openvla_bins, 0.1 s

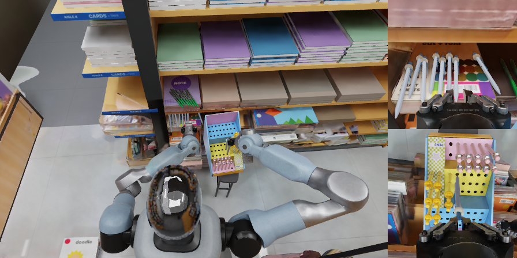R 196 58 1230, -11 -1 99, -98 16 -11, 9. L -33 -30 1474, -4 -38 93, 100 -4 3, 19. Camera 1286, 0 -55 -83

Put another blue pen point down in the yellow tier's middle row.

128 128 129 128 128 128 0 128 128 133 128 128 128 47
